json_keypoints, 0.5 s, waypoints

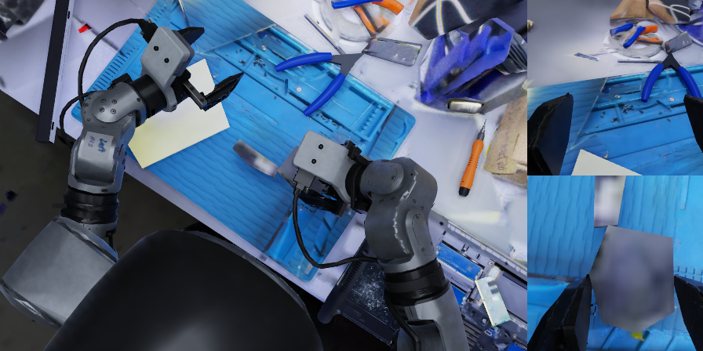R 235 16 57, -9 55 -83, 99 14 -2, 58. L 292 210 110, 91 -27 -33, -27 -96 4, 80. Camera 104 9 752, 13 9 -99, 55 -83 0
{"right": {"points": [245.8, -50.7, 156.5, 196.4, 10.3, 57.9, 273.3, 21.2, 56.7]}, "left": {"points": [183.5, 242.0, 148.7, 278.9, 161.8, 111.7, 305.8, 257.8, 107.5]}}

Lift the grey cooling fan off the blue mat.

{"right": {"points": [248.8, -49.4, 161.8, 220.9, 15.6, 63.2, 256.8, 20.9, 63.2]}}
